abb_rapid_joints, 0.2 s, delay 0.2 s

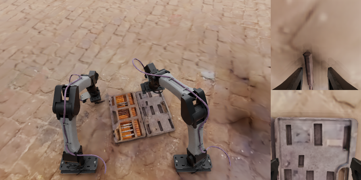R joints 27 119 98 -51 5 13, 428 -106 119, 32 7 -95, 24 -97 1, 90. L joints -6 126 88 -52 2 -111, 405 267 22, 0 -3 -100, 96 27 -1, 32. Camera -121 0 933, 56 0 -83, -1 -100 0
T_ROB_R: MoveAbsJ [27.1,118.8,97.7,-50.6,4.8,12.5], vmax, fine, tool0;
T_ROB_R: g_MoveTo 89.6;
T_ROB_L: MoveAbsJ [-5.5,125.7,88.4,-52.3,1.8,-111.1], vmax, fine, tool0;
T_ROB_L: g_MoveTo 31.8;

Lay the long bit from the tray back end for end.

T_ROB_L: MoveAbsJ [-5.6,127.9,88.2,-53.8,2.1,-112.6], vmax, fine, tool0;
T_ROB_L: g_MoveTo 30.5;
